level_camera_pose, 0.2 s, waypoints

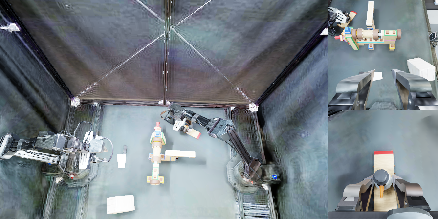R 176 1215 472, 52 80 -28, -52 5 -85, 34. L -241 914 229, 59 81 -1, -3 1 -100, 29. Camera 1246, 2 90 44, 100 -2 0
R544804368552580472448505415034 L440729307559581499497501400029

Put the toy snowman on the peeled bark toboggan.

R544804368552581472448505415052 L440729307559581499497501400030
